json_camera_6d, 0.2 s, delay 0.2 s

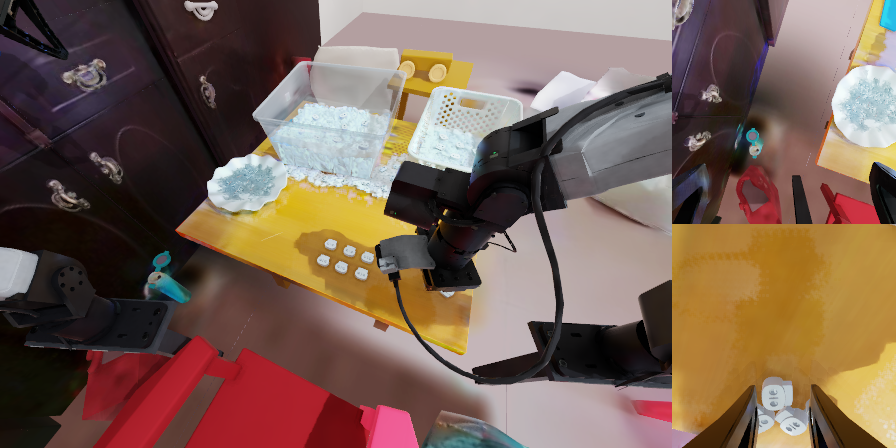R 162 93 423, 1 58 81, -6 -81 58, 34. L -426 -238 325, 4 16 99, 100 4 -5, 98. Camera 425, -2 -59 -81
{"right": {"position": [0.162, 0.093, 0.423], "rotation": [-0.998, 0.054, -0.023, -0.057, -0.812, 0.581], "gripper": 0.034}, "left": {"position": [-0.426, -0.238, 0.325], "rotation": [0.047, -0.986, 0.161, 0.998, 0.040, -0.047], "gripper": 0.098}}

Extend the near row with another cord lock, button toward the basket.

{"right": {"position": [0.168, 0.102, 0.430], "rotation": [-0.997, 0.074, 0.005, -0.056, -0.804, 0.592], "gripper": 0.033}, "left": {"position": [-0.426, -0.238, 0.325], "rotation": [0.047, -0.986, 0.160, 0.998, 0.040, -0.047], "gripper": 0.098}}
